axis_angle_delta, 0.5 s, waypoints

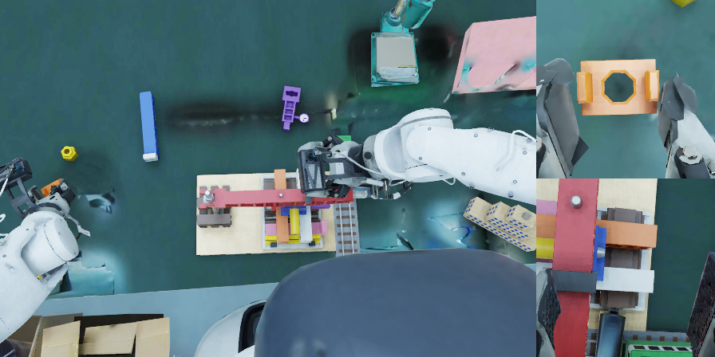R 401 -39 208, 8 69 -72, 99 4 14, 75. L 440 501 67, 63 28 -72, 42 -91 2, 43. Camera 170 52 1050, 26 -2 -97, -7 -100 0

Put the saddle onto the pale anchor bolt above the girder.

right position: 7.4 10.8 1.3; rotation: 0.80 -0.47 0.37 32.1; gripper: 7.5
left position: 1.1 -8.5 4.2; rotation: -0.92 0.36 0.13 32.1; gripper: 0.0
